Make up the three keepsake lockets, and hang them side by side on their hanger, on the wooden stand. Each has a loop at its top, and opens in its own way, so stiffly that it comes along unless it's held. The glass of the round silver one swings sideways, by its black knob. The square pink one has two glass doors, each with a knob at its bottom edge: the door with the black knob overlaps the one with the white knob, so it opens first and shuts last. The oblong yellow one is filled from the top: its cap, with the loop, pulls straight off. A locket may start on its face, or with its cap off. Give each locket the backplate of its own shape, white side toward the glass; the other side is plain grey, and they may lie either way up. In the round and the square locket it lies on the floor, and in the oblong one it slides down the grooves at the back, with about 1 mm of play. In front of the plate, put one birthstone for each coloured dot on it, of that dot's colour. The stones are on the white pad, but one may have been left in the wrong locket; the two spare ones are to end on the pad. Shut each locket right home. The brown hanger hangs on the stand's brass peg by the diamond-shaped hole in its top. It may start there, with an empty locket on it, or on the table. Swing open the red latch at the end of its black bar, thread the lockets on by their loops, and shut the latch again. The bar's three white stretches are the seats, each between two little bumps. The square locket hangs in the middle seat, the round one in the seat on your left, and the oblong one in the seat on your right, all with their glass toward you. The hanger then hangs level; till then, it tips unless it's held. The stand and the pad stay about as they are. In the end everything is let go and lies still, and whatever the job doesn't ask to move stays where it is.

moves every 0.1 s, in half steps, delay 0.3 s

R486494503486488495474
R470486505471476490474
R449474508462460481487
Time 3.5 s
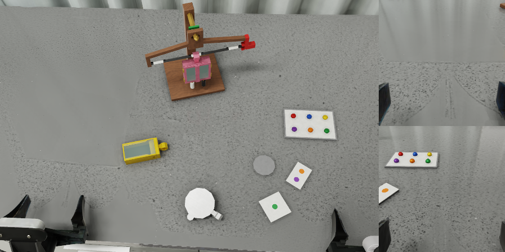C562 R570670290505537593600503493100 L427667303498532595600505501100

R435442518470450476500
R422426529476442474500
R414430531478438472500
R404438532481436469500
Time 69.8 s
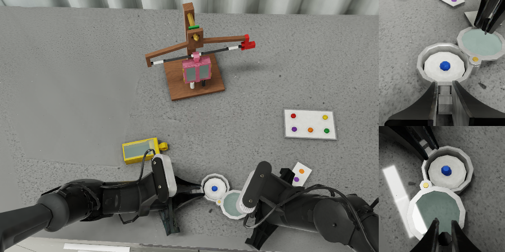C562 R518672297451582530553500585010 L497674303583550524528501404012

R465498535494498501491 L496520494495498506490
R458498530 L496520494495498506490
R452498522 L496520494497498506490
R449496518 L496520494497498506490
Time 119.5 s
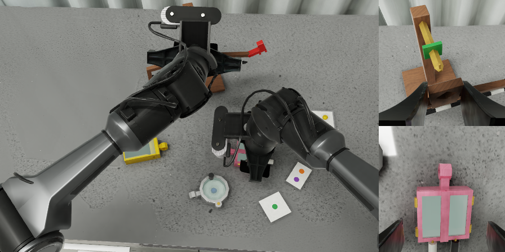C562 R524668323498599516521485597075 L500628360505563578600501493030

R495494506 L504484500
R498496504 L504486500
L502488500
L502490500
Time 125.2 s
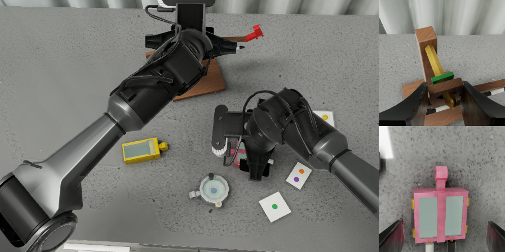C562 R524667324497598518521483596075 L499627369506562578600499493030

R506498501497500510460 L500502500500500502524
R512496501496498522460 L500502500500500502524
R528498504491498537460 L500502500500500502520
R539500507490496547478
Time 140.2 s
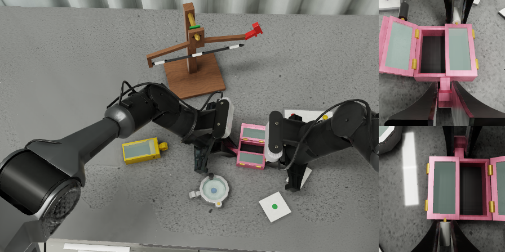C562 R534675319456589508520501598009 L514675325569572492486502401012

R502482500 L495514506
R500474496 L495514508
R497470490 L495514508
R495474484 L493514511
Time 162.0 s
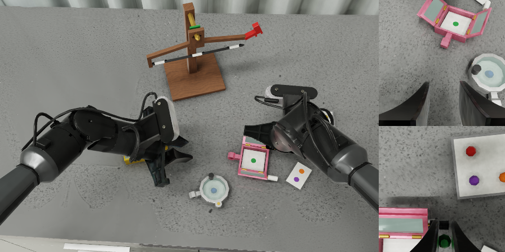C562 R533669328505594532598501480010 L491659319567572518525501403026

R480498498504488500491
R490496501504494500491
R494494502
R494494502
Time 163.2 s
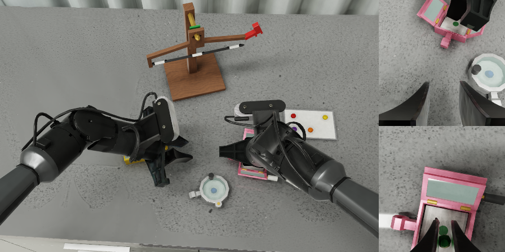C562 R523670323501594534600501495010 L491659319567572518525501403026

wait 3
R500514500
R498528500
R498534498498500500491
R500538496
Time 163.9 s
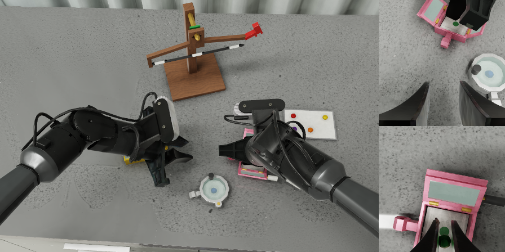C562 R523670323500594534600502495010 L491659319567572518525501403026

R502534496
R502532496
R502524496
R504516496
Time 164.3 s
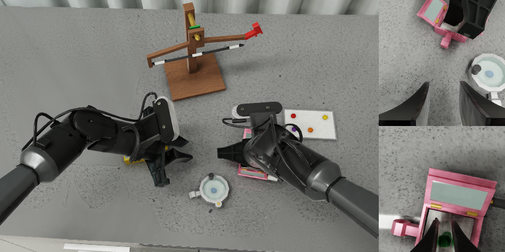C562 R522673323500594535600502497010 L491659319567572518525501403026

R504512496
R504510496
R503510494
R503510494
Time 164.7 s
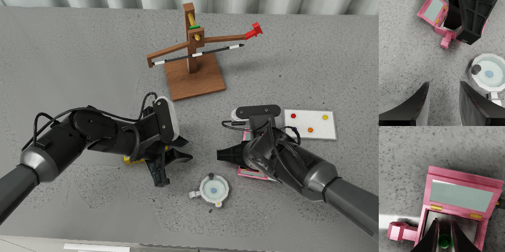C562 R522676323499594535600502497010 L491659319567572518525501403026

R504508496
R502506498
hold
hold
hold
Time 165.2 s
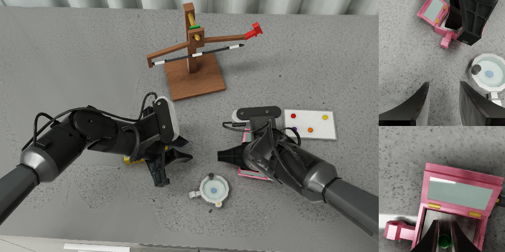C562 R522676323500594534600502496010 L491659319567572518525501403026

hold
hold
hold
R500502498500500500514
R502502498500500500507
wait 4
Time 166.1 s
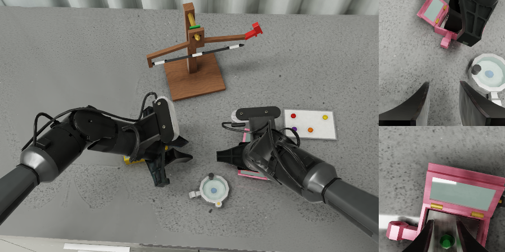C562 R522676323499594535600502496018 L491659319567572518525501403026

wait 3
R502480498
R502456498
R501434494502484502484
R496412494509466507484
R489412493517444511500
R489424487519432512500
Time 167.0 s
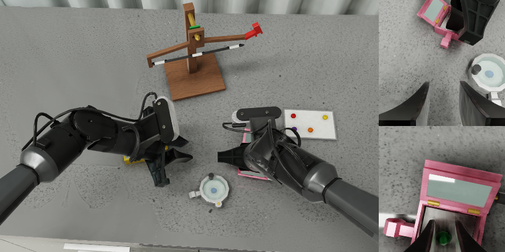C562 R523675322501594533600500497011 L491659319567572518525501403026

R486440477521424512500 L518498502500512500500
R482450473521422516500 L537496505500524502500
R478458474524422518500 L569508508500536502500
R478462474524422518500 L593520504500546504500
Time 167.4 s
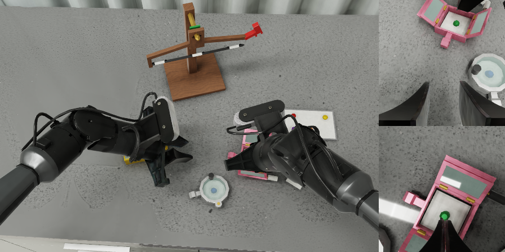C562 R523666318487593534596504526000 L491659319567572518525502403026

R476472476524422520500 L598530500500548504500
R476480476524422520500 L590534498502546502500
R478490476522424520500 L566528494502540502500
R478498476520426520500 L549522492502534502500
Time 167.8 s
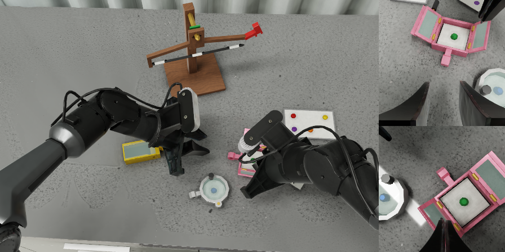C562 R523663310467590529575506566000 L501662323568573507509501400026

R478502482516438519500 L527506488502524500500
R477504488510448519500 L513494485502516498500
R480500496503470516500 L505486486502510498500
R480492500497488514500 L503482486502506498500
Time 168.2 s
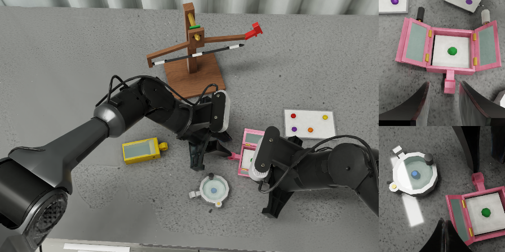C562 R523665306450585520539502592000 L512669324567574493490500401026

R480486502495498512500 L503482486502506496500
R480486502493502513500 L503482486502506496500
R480486502493502513500 L503484486502504498500
R480486502493502513500 L503484490
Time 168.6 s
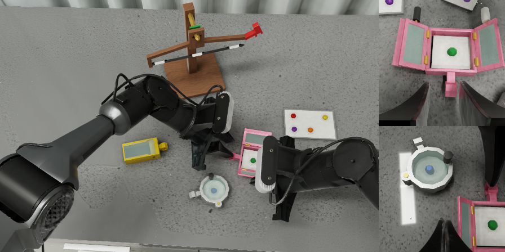C562 R523667305446583515522497598000 L512670324566575491487500401026

R484486503495502512500 L501488494
R488486503497502508500 L500496496
R494492502
R496496502
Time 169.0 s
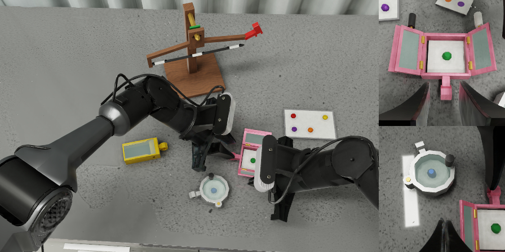C562 R522667305444582513522499598000 L513668323566574491484501401026

hold
hold
hold
hold
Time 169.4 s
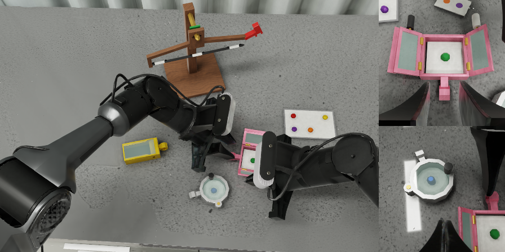C562 R521665305442580513523501597000 L512668322567574490484502401026

L504510500
L508518497
L510526499
L512532499500502500500
L512538501
L510542501
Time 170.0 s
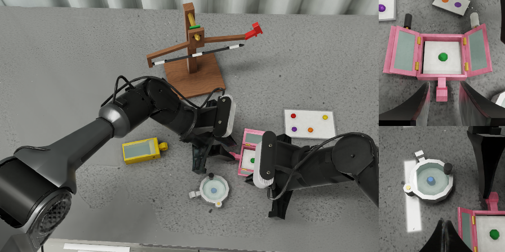C562 R521665305441580513523501597000 L513669321567574490484501401026

L506532501
L504522502
L502514502
L500512502
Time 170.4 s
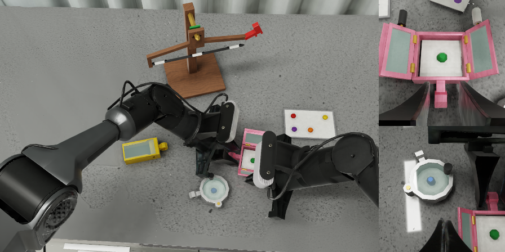C562 R521665305441580513523501597000 L515673321567574490483501401026

L500512502
L500512502
L500510502
L500506502
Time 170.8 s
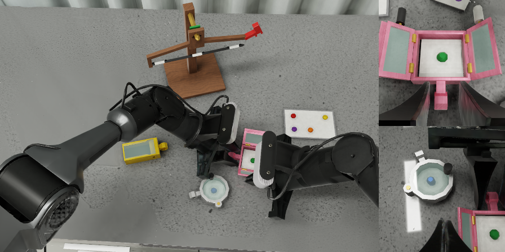C562 R521665305441580513523501597000 L515674321567574490483501401026

hold
hold
hold
L500498500500500500474
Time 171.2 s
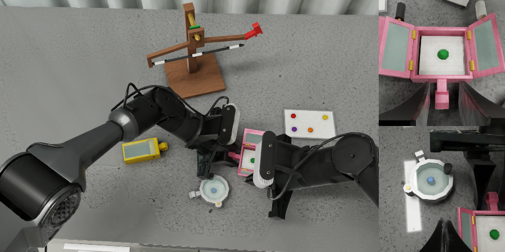C562 R521665305441580513523501597000 L515675321566574489483501401026

L500498500500500500474
L500498500500500500488
L500498500500500500489
L500498500500500500489
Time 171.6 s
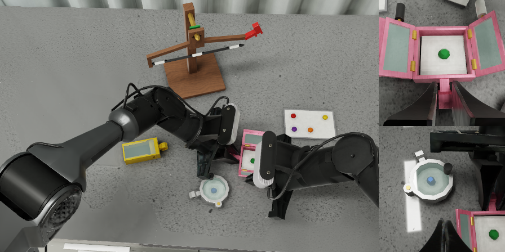C562 R521665305441580513523501597000 L515675321566574489483501401012

L500498500500500500489
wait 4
L500506500
L500512500
L500516500
L500520500
R500518498 L498520500
R500536498 L498518500
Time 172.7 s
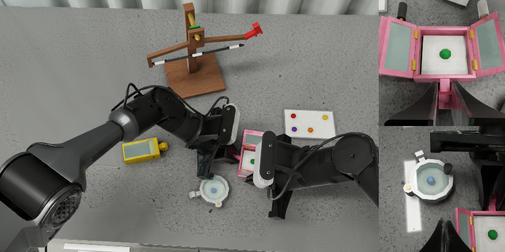C562 R521665305441580513523501597000 L515675321567574489483501401012

R502550496500500502500 L496518498
R504556500 L496518498
R502538502 L496518498
R502520502 L496518496
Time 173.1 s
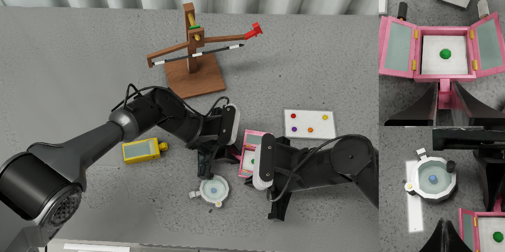C562 R521668305441580512522502597000 L515675321567573490483502401012

R505506512 L496518496
R508500519 L496516496
R510496527 L494516495
R513490531 L494516495
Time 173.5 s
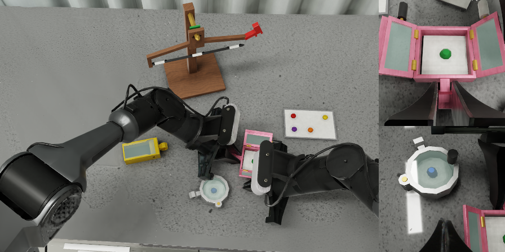C562 R520673305440579512522502597000 L516675321568573490484501401012

R515488537 L493516491
R517488539 L493516491
R517490539 L493516491
R517492535 L493516491500504504490
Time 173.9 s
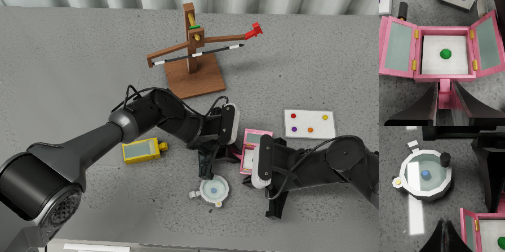C562 R520672308439579511522503598000 L516675321568572491486501401012

R517492533 L493516491500504504490
R515492533 L493516491500506504490
R515492531 L493516491500506504490
R517490535 L493516491500506504490
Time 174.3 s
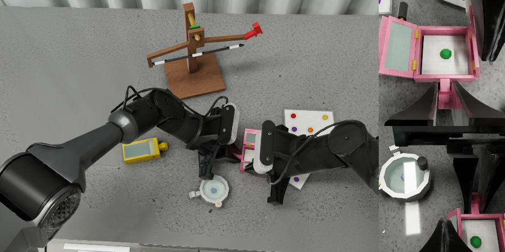C562 R522670314440579512522502597000 L516675321569572491486501401012

R516498525 L493516491500506504490
R511510513 L493516491498504504490
R508520501 L493516491498504504490
R508526497 L493516491498504504490
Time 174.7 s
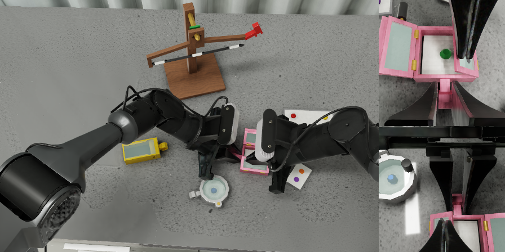C562 R523669318440579511522503598000 L516675321569572492486502401012

R506530496 L493516491498504504490
R505534492 L493516491499504506490
R505524492 L493516491499504506490
R503514494 L493516491498504504490
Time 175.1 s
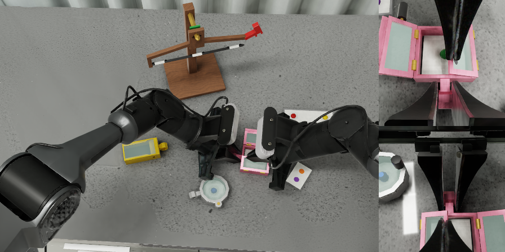C562 R523671320440579513522502597000 L516675321569572492486502401012

R505512492 L493516491498504504490
R505512492 L493514491498504504490
R505512492 L493514491498504504490
R505512492 L493514491498504504490
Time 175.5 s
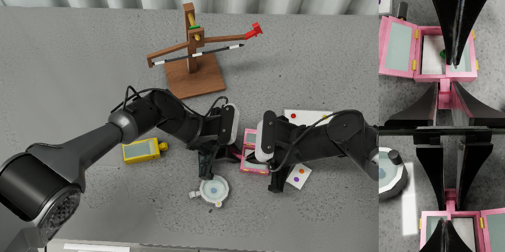C562 R523673320440579513523501597000 L516675321569572492486502401012

R505512492 L493516491498504504490
R505512492 L493514491498504504490
R505484492 L493514491498504504490
R505458492 L493514491498504504490
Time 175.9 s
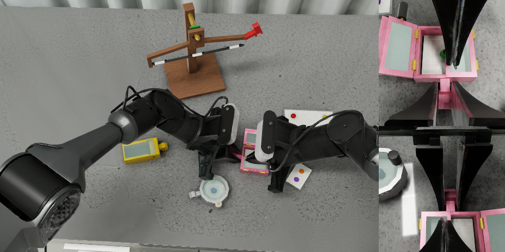C562 R523673320439578513523501597000 L516675321569572492486502401012

R508448501 L493516491498504504490
R509440513 L493514491498504504490
R516450547504496498500 L493516491498504504490
R523462576504496496500 L493514491498504504490
R528476590502496496500 L493514491498504504490
R528482592500498496500 L493514491498504504490
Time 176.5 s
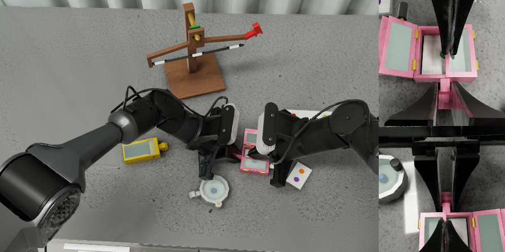C562 R524668322440579512523502597000 L516675321569572492486502401012

R524490568 L493514491498504504490
R518494549502498496500 L493514491498504504490
R512510521 L493516491498504504490
R506524505 L493516491498504504490
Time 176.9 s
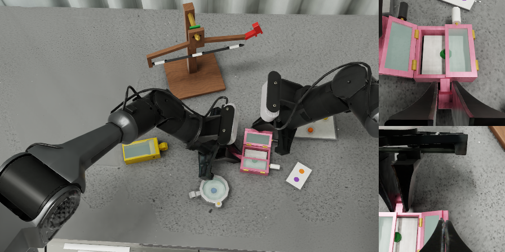C562 R527666337442581511521502598000 L516675321569572492486502401012

R506532498 L493514491498504504490
R504536498506500499500 L493514491498504504490
R502516500506502501500 L493514491498504504490
R500498504508502501500 L493514491498504504490
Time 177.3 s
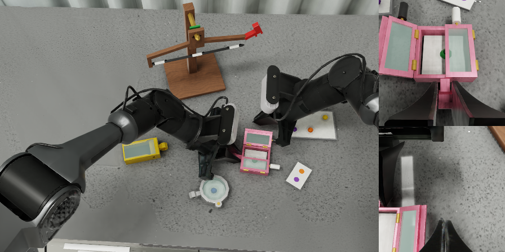C562 R529671340443582508520504598000 L516675321569572492486502401012

R497482492508502503500 L493514491498504504490
R496476480506502501500 L493514491498504504490
R493472470506500501500 L493514491498504504490
R491464469508500501500 L493516491498504504490
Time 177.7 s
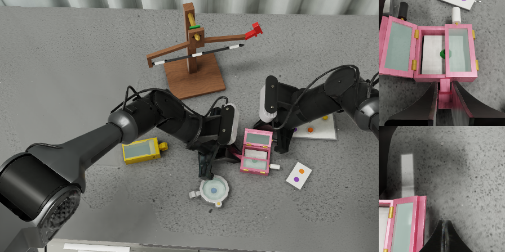C562 R529677339443582508520504598000 L516675321569572492486502401012

R491462465506500503500 L493514493498504504490
R486464459504498504500 L494514495
R484464455 L494514497
R484466451 L492514501
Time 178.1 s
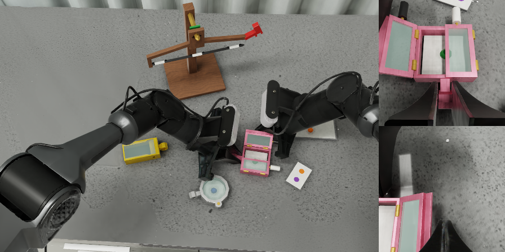C562 R530676337444582511522503597000 L516675320569572491484502401012

R484470449 L492514503
R486474451 L492514503
R486476451 L494514502
R486474453 L494514504
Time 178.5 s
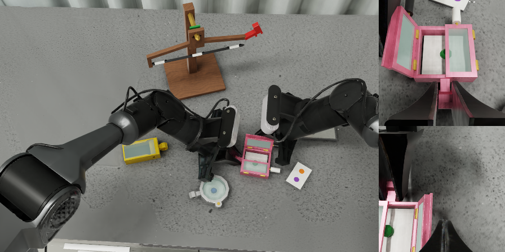C562 R529673332443582512522501597000 L516675320569572490483502401012

R484474455 L494514504
R484474453 L495514506
R486486459 L495512508
R489498465 L495512508
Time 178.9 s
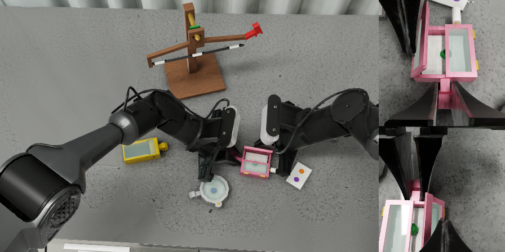C562 R528672326444582512522501598000 L516675320569572489483502402012

R492508481 L495512508
R495512488 L495512510
R496516494 L495512510
R498522498 L495512510
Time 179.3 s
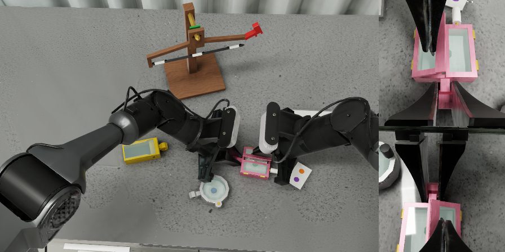C562 R526671322443582512522501597000 L516675319569572489483502402012

R498518498 L495512512
R500512498 L495512512
R502508496 L495512512
R502508496 L497512512
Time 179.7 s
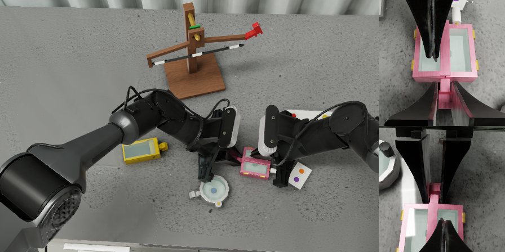C562 R526673322442581512521501598000 L516675319568572489482502402012

R502508496 L497512512
R504508496 L497512512
R504508496 L497512514
R502508496 L497512514
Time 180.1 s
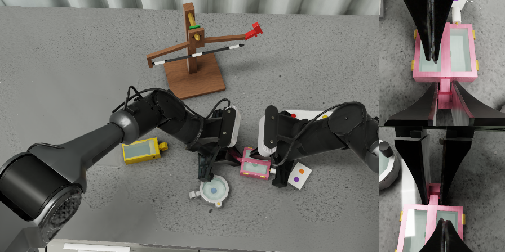C562 R526673322442580512521501598000 L516675320568572489482502402012

R504508496 L497512514
R504506496 L497512514
R504508496 L497512514
R504508496 L499512514
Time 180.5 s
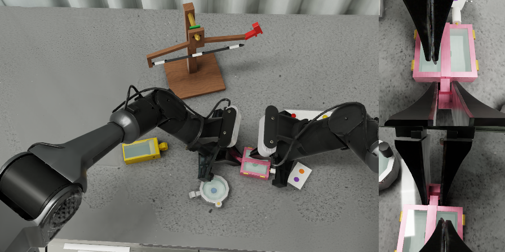C562 R525673322442580512521501598000 L516675320568572488481502402012

R504508496 L499512516
R504508496 L497512516
R504508496 L497512516
R504506496 L499512514
R504508496 L499512514498494502490
R504508496 L497512514500494502490
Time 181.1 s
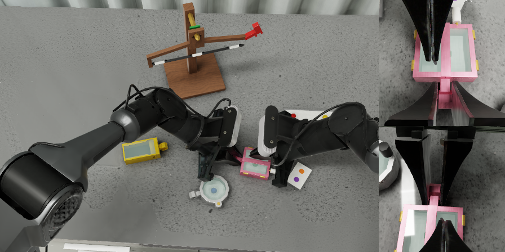C562 R525673322442580512521501598000 L516675320568573488480502402012

R504508496 L497512514
R504506496 L497512514
R504506496 L497512514
R504508496 L497512512
R504496496 L498500504500498502490
R504484496 L500486496500500500490
R504472496 L500488498
R501460494 L498490504
R501452494 L498490504500498500516
R500446496 L498490504500498500516
R498456498 L498490504500498500513
R498466498 L502484504
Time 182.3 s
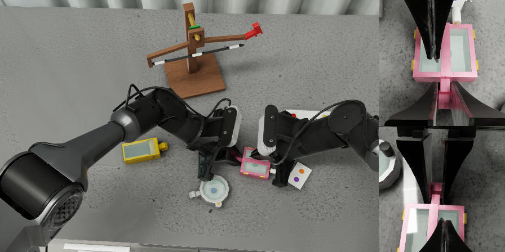C562 R526672322443581510522503598000 L516675320568573488480502402013

R500474498 L497458506
R500474498 L487436507
R498474498 L472424506502494498529
R498474498 L462422507502490498529
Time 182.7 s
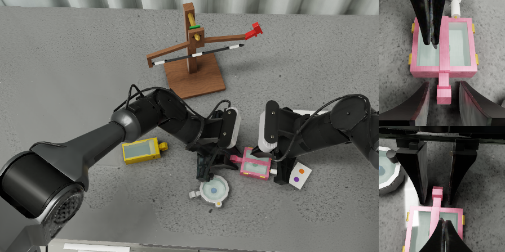C562 R526669322443582510521503598000 L515677319566574487480501402027

R500480500 L434436508502482500516
R500488500 L410452508500476502500
R500496500 L380472508500474504500
L364482511498472504500
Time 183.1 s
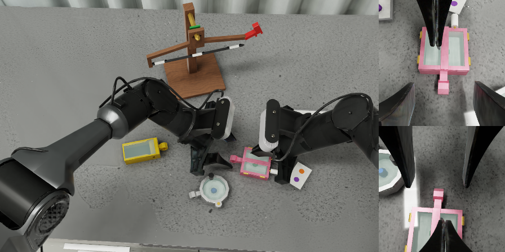C562 R526667321443581511521502598000 L511667321567574491484501401055

L357494512500472504500
L354504510500474504500
L364516509501476506500
L374524509499476506500
